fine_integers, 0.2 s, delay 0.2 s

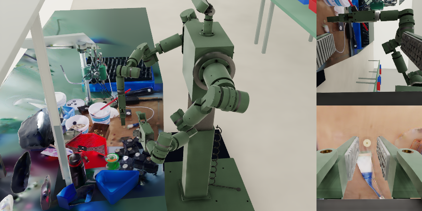R 482 -137 45, 0 0 -100, 6 -100 0, 24. L 400 172 276, 19 -97 -16, -2 -17 99, 83. Base. Head 0 55. Camera 435 1523 1288, -8 -82 -56, -100 10 0
48247,-13728,4538,31378,962,46,2410,40015,17155,27626,17331,1171,1790,8291,0,0,0,1,9587

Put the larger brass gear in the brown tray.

48312,-13562,2032,31404,923,-48,2562,40026,17141,27625,17329,1173,1787,8520,-3,-3,5,0,9583
